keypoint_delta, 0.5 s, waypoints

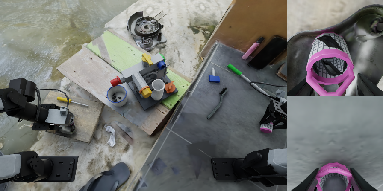R 496 536 105, -20 92 -33, 86 0 -51, 35. L -363 586 124, 18 98 -2, 0 -2 -100, 49. Camera 692, 0 92 39, 100 0 0

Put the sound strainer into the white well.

R500500500530500483470500518 L501455494506495482505504491
